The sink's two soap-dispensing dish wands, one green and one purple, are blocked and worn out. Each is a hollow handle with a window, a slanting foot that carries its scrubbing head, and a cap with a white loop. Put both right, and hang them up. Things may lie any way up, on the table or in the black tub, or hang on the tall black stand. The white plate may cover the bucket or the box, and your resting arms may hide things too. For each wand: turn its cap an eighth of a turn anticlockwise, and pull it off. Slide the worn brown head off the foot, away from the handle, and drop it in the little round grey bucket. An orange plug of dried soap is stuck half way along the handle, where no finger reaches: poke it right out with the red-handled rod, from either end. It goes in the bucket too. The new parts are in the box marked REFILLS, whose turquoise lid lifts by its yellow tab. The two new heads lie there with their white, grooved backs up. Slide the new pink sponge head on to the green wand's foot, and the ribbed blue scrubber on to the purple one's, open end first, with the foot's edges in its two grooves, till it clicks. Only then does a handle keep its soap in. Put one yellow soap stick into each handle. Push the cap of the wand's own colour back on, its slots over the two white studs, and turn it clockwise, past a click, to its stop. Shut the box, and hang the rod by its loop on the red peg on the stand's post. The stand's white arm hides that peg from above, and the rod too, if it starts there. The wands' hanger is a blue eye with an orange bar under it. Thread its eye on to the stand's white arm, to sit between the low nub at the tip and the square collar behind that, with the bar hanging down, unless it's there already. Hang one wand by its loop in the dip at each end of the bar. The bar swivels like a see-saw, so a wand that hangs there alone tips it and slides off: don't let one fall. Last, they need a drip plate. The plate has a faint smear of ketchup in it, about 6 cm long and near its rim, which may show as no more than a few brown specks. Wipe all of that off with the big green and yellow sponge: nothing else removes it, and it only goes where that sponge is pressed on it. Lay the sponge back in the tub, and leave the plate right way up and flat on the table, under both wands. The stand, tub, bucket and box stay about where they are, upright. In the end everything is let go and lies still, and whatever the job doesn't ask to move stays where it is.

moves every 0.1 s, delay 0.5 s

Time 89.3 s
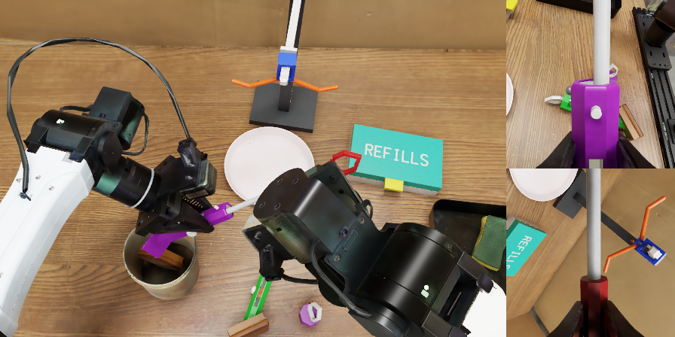C563 R525631316500560580444434550015 L489660310577562484496478402024

hold
hold
hold
R493505499
R487510498
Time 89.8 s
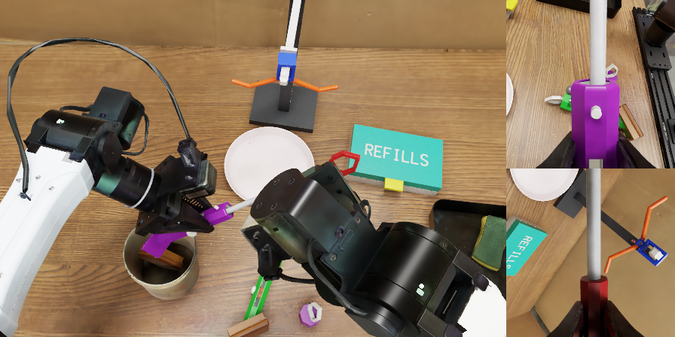C563 R524632316500560580444434550015 L489660310577562484496478402024

R482514497
R483515497
R485512498
R487511498
R487510498
R485512498 L502498499
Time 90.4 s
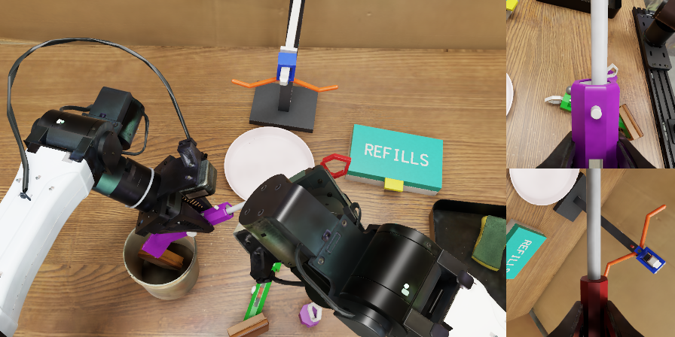C563 R521634316500560580443434550015 L489660310577562484496478402024

R482514497 L503496499500500497490
R479516496497499502490 L504495498500500496490
R477519495496499502490 L505494498499500495490
R479519495496499502490 L504495497499500496490
R486513496498500502490
